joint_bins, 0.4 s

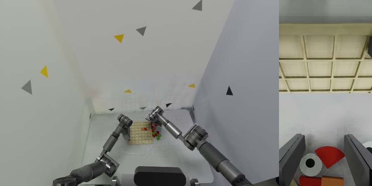R joints -28 109 41 -27 12 76 69, 634 -61 31, 36 -18 -91, -46 -89 -1, 35. L joints -116 -104 121 -84 -9 108 -132, 511 177 18, 2 -14 -99, 100 10 0, 80. Camera -55 51 1262, 64 3 -76, 4 -100 -1

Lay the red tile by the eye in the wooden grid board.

126 127 127 125 127 130 129 1 128 128 128 128 128 128 128 255
